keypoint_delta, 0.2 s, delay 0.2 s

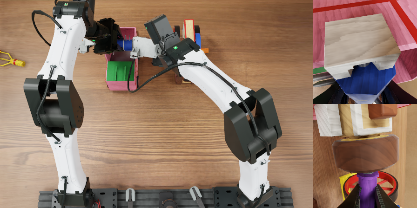R 6 761 456, -16 78 60, 9 -60 80, 15. L -121 762 462, 50 85 16, 1 -20 98, 34. Camera 905, -1 95 32, 100 1 0

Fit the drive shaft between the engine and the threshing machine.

R514502506490491506484509482 L500500500499506467500493534
